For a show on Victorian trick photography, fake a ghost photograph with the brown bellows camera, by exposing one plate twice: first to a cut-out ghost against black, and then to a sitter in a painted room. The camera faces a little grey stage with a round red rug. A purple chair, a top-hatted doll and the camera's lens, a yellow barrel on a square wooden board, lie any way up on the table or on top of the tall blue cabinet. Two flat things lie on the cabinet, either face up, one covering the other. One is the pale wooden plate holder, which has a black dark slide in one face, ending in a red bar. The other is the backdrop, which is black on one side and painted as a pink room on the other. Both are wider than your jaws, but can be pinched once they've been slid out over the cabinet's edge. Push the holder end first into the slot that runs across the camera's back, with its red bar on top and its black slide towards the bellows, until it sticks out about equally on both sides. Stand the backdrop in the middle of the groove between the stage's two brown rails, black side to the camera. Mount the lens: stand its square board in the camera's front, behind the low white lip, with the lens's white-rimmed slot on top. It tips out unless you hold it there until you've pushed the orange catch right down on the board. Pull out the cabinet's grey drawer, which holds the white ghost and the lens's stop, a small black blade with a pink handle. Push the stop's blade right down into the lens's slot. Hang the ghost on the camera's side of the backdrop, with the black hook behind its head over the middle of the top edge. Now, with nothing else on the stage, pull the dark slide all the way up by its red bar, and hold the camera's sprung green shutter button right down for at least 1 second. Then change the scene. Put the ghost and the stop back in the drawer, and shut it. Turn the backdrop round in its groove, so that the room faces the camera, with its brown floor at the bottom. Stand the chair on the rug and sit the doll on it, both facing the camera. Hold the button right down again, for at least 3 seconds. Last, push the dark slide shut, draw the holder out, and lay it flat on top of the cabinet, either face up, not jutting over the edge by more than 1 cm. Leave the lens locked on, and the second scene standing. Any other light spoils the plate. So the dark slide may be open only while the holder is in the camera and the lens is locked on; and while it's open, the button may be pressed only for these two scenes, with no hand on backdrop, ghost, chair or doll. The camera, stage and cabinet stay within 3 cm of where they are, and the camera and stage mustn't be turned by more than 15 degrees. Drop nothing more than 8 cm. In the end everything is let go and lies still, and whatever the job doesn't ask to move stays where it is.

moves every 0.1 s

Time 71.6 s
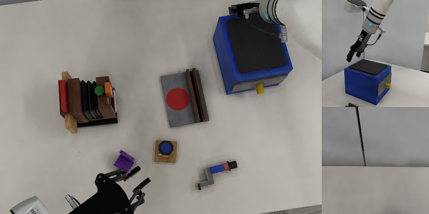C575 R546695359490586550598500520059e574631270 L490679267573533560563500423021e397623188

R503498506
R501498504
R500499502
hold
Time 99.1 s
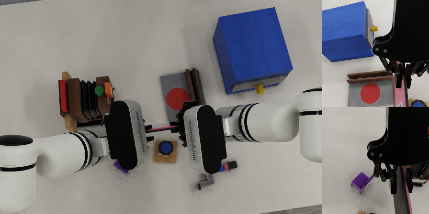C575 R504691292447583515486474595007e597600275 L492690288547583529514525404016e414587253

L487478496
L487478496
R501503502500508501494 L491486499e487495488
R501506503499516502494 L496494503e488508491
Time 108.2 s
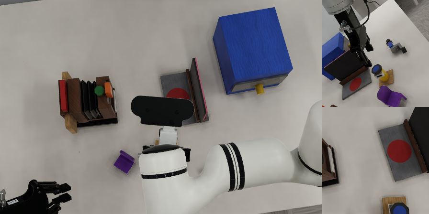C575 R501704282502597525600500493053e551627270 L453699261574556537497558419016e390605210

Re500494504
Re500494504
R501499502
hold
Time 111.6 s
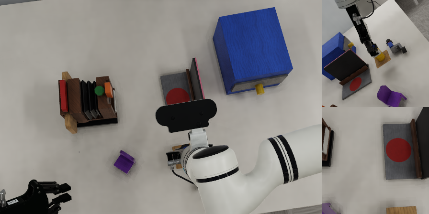C575 R513707282493597525598501522032e569621276 L453699261574556537497558419016e390605210

R533494498501484500490
R533496497501484500490e546496495
R533497497501483500490e548495491
R533499495500484500490
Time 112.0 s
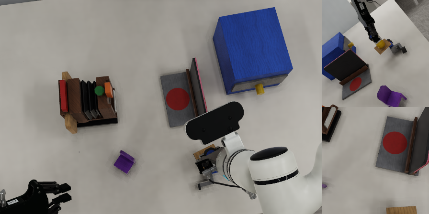C575 R525706280487596523588501547032e586618274 L453699261574556537497558419016e390605210

R534500496500484500490
R534501497500484500490
R534501497501484500490
R534503496501483500490e542484476
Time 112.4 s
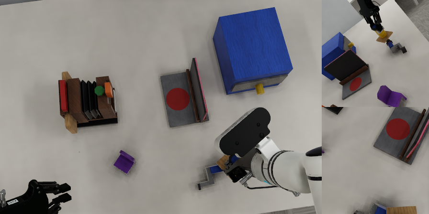C575 R538707277481596519573501569032e602610269 L453699261574556537497558419016e390605210

R534504496501483500490e539485474
R532505496500486500490
R527505496499489500490
R522504498500491500490
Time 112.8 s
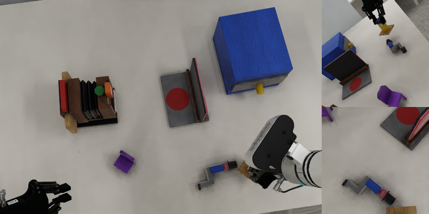C575 R549709275477596514556501583032e614604261 L453699261574556537497558419016e390605210

R512502500500496500490e512498487
R510502499500497500490e510502487
R509504497500495501490
R511504497500495500490
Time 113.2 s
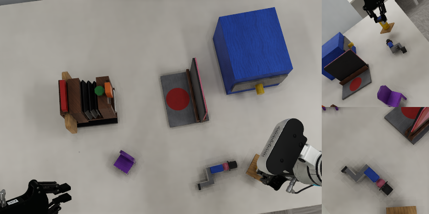C575 R553710275476596513550501587032e617602257 L453699261574556537497558419016e390605210

R509502499500497500490
R507502498500497500490
R507502499500497500490e506502492
R506502499500497500490e506503491
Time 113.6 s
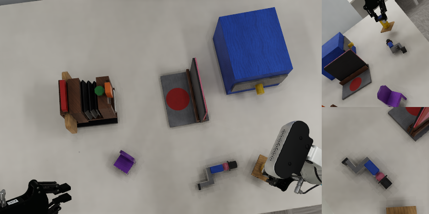C575 R556710274475596512545500589032e619601256 L453699261574556537497558419016e390605210

R507502498499498500490
R505501499
R502500501
hold
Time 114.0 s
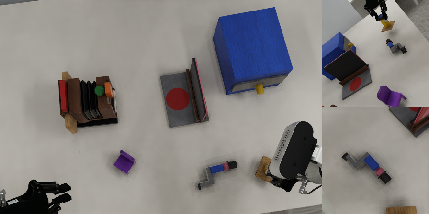C575 R557711274475596511543501590032e620601254 L453699261574556537497558419016e390605210

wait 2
R500501499
R500501498500499500490
R500507499
R499513500
R499516499e501522493
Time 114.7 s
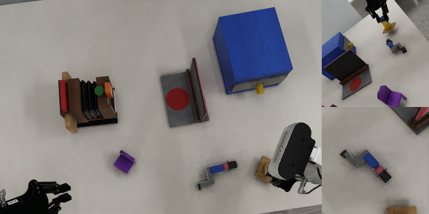C575 R558714274475596511542500591032e620603254 L453699261574556537497558419016e390605210

R498516498e501523491
R499512497
R499506499
R499502501501500500515
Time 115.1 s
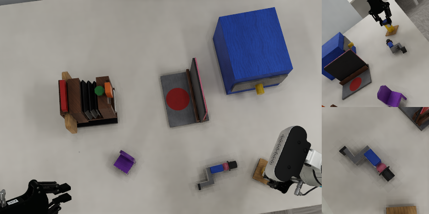C575 R558718274475596511543501590033e620608252 L453699261574556537497558419016e390605210

R500501500501500500515
R499500500500500500512
hold
hold
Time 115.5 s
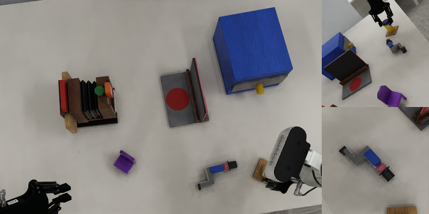C575 R557718273475596511543501590045e620608252 L453699261574556537497558419016e390605210

hold
hold
R503488499
R506476497
R509479494505506504500
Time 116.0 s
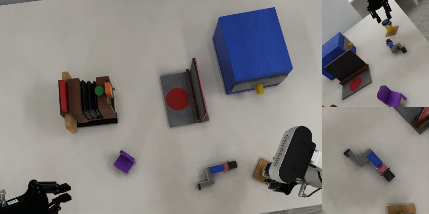C575 R558712273474596513544500590045e622605249 L453699261574556537497558419016e390605210

R510488490509512507500
R511497482509514509500
R507497484509514510500
R505499485509514510508
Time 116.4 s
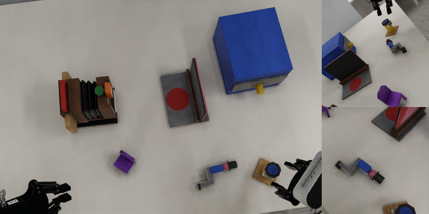C575 R561709269466588532560494580046e629608223 L453699261574556537497558419016e390605210

R501500486509514510508e492521413
R500501487508515510505e480521413
R499502487507518511500
R499501491508518510500
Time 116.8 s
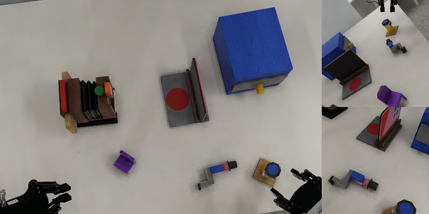C575 R562709266464578551576493565052e621615192 L453699261574556537497558419016e390605210

R498500493509517510500
R498498495509517510500
R499498496508517509500
R500497497508518509500
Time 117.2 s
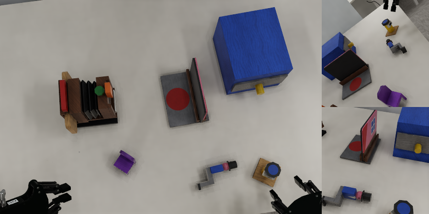C575 R562709264468566568589497545052e605618173 L453699261574556537497558419016e390605210

R500497498508518509500
R500498499505511505500
R500498501502504502500
R499498501e504500502
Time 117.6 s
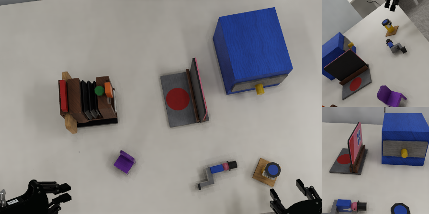C575 R562708263474561575594499534052e595620166 L453699261574556537497558419016e390605210

R500500500
hold
hold
hold
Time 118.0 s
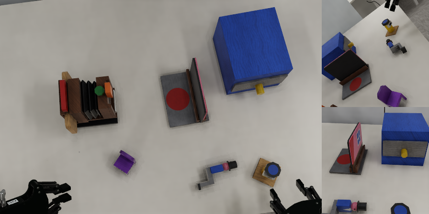C575 R562708263473560575594500533052e596620167 L453699261574556537497558419016e390605210

hold
hold
hold
hold
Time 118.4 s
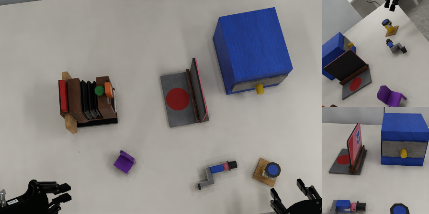C575 R562708263473560575594500533052e596620167 L453699261574556537497558419016e390605210

R495509511
R492518523499500501500
R493513522
R493510518
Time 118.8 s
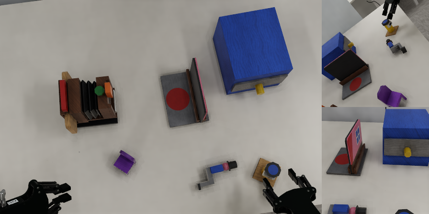C575 R559713270473561574594501534052e596627171 L453699261574556537497558419016e390605210

R494513517
R496508513
R498503508
R499504506
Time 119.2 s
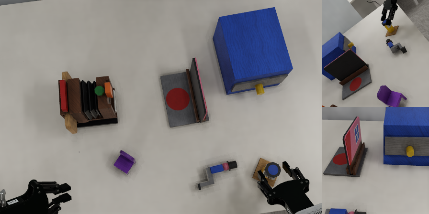C575 R558717274473561574594501533052e594632174 L453699261574556537497558419016e390605210

R499503505500500500463
R500500503500500500463
R501500501500501500475
R501500500500501500485
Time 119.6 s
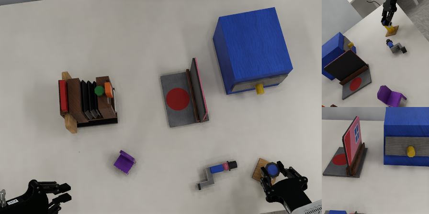C575 R557717275473561574594502533032e594632175 L453699261574556537497558419016e390605210

R501500500500500500485
R501500500500500500485
R501492500
R501484500
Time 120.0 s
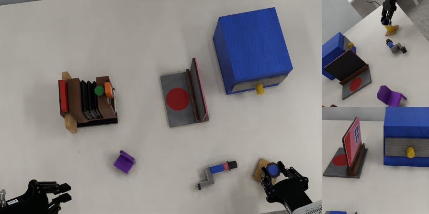C575 R557715275473561574594502533032e594632174 L453699261574556537497558419016e390605210

R501480500
R501481499
R501488499
R501496500
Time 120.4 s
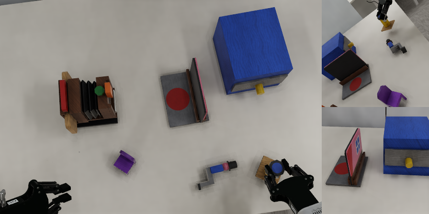C575 R558709275473561575594502533032e595629172 L453699261574556537497558419016e390605210

hold
hold
hold
R489497505497503505490 L498494514498496503500
R478495510493505510490 L496489528496492506500
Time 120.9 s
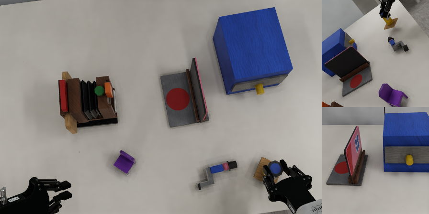C575 R555709275472563573595507530032e593630172 L454698264572558538499556417016e390603211

R478493511494505509490 L495488529498493506500
R479494511494505509490e478515502 L493489528498493506500
R476494511493506511490 L493488531496491507500
R477492510495506511490 L495488528497493506500
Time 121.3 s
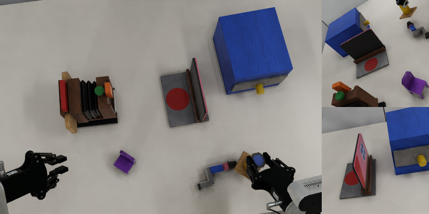C575 R547707279469566569595522522032e586636174 L452694276562566543504552414016e390594216

R479493510495506509490 L494488528497493506500
R478494511493507511490 L493489531496491507500
R480493511495505510490 L495488528498493506500
R478492511494505510490 L498493513500498504500
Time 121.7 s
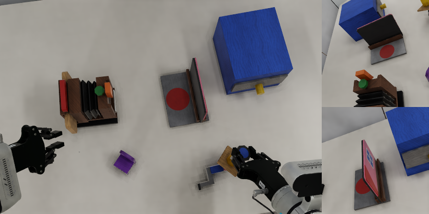C575 R539705282465568565592536511032e578642177 L450690286552572546510548413016e392588221

R473493512492507513490 L499499502
R469490515492508515490
R470491515491508515490e486517523
R470492515491508515490e499517526
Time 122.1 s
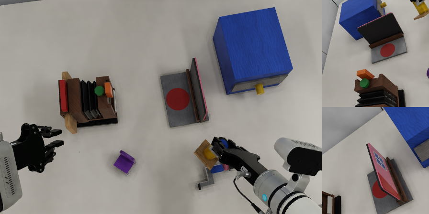C575 R528703287459568560583555493032e571648185 L450690287552572546509548413016e392587222

R472493515492507513490
R473496514492507513490
R472495515492507513490
R473497515492506513490e511511531
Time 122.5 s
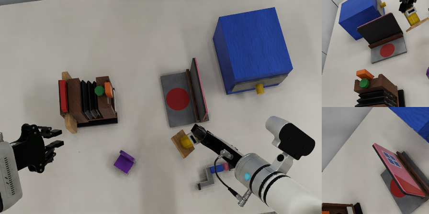C575 R517702292452568556568569475032e573653196 L450690287552573546509548413016e392587222

R473497516492506513490
R474500516492507513490
R473500516492507514490
R474501517492507514490e505505529
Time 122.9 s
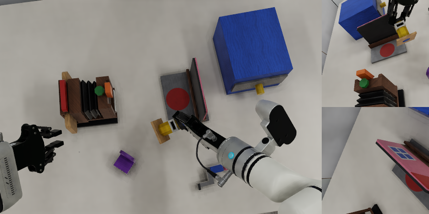C575 R507702298446565553550576459032e574656207 L450690287552573546509548413016e392587222

R474502518491507514490e505504529
R475504519491506513490
R475505520491506514490
R474506519491506514490
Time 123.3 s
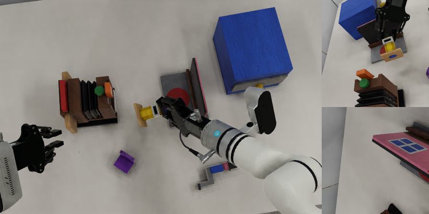C575 R498705306439561550530577443032e574657218 L450690287552573546509548413016e392587222

R479507517493506511490
R483505514495504508490
R487504511496503507490e505498520
R490504510496503506490e508497520
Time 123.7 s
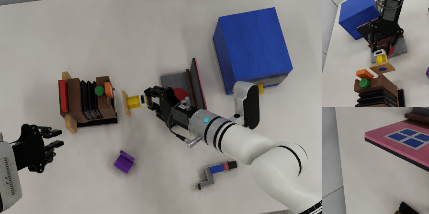C575 R492708311435557550516574435032e574657225 L450690287552573546509548413016e392587222

R494505508497502503490
R495503507498501503490
R494501505498501503490e507497514
R496502505499501502490e509496515
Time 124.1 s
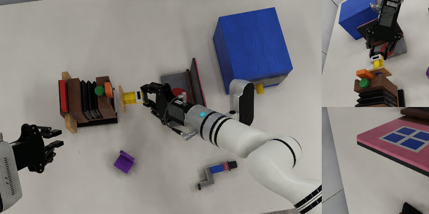C575 R490709314434557549511572432032e576656231 L450690287552573546509548413016e392587222

R497502506500500501490
R497503506499501502490
R495502504498501503490
R497501502e506496509
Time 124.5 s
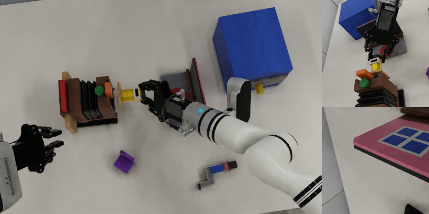C575 R488711315433556548508571430032e577655234 L450690287552573546509548413016e392587222

Re507497507
R502499502
hold
hold
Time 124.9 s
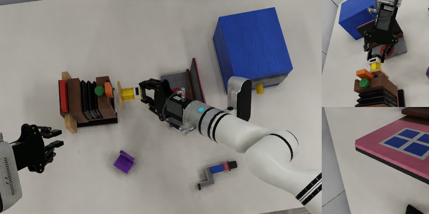C575 R489710316433556549508571430032e578654236 L450690287552573546509548413016e392587222

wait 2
R494500499
R490500498
R492499499
R493500500
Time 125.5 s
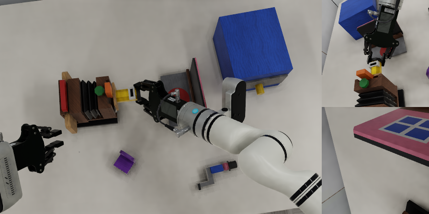C575 R486710315432555548508571430032e576655236 L450690287552573546509548413016e392587222

R493501500e501498508
R492500499e502497509
R498499502
R499500501
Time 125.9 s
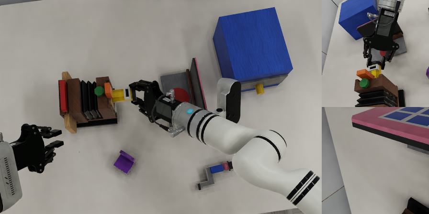C575 R483710315432555549508571430032e576654238 L450690287552573546509548413016e392587222

R498501500
R498503500e503497507
R499505500e505496509
R501506501
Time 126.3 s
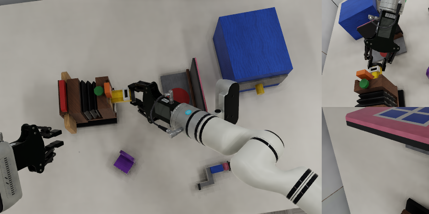C575 R483712315432555549508571430032e577653240 L450690287552573546509548413016e392587222

R501504501
hold
hold
hold
L510493509497496503500
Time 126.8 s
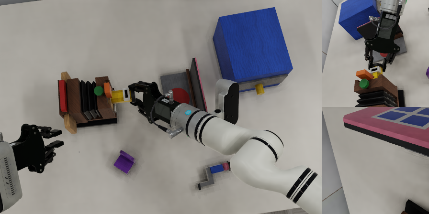C575 R483712315432555549508571430032e577653241 L450690287550574545510547412016e393586223

L520487517495492507500
L524482522497494507500
L524491520496497504500
L516497514497500501500
